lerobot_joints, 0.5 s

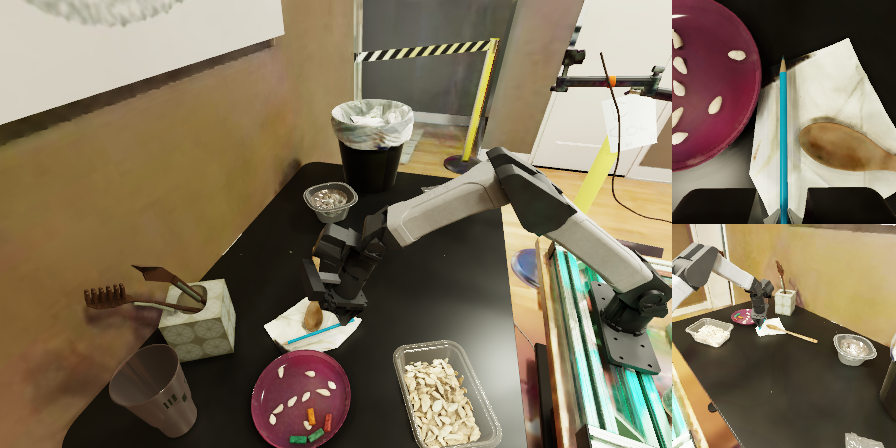R joints 13 144 110 -31 -13 -25, 515 142 40, 34 31 -89, 65 -76 -1, 4. Camera 343 557 652, 32 -73 -60, -92 -38 -4
{"j1.pos": 13.3, "j2.pos": 144.2, "j3.pos": 110.0, "j4.pos": -31.4, "j5.pos": -12.7, "j6.pos": -24.7, "grip.pos": 6}

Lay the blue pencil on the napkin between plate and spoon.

{"j1.pos": 13.0, "j2.pos": 145.1, "j3.pos": 107.5, "j4.pos": -25.8, "j5.pos": -14.3, "j6.pos": -26.3, "grip.pos": 27}
